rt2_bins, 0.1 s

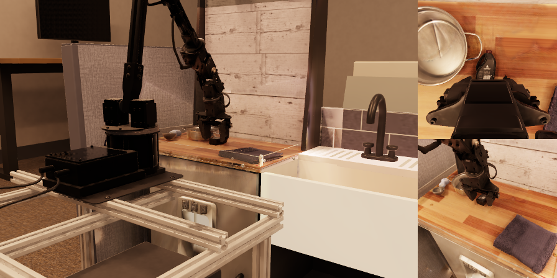R 314 39 25, 27 4 -96, 3 -100 -3, 41. Camera -516 -560 203, 79 59 -18, 60 -80 0

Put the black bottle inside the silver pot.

0 128 128 129 128 128 128 255
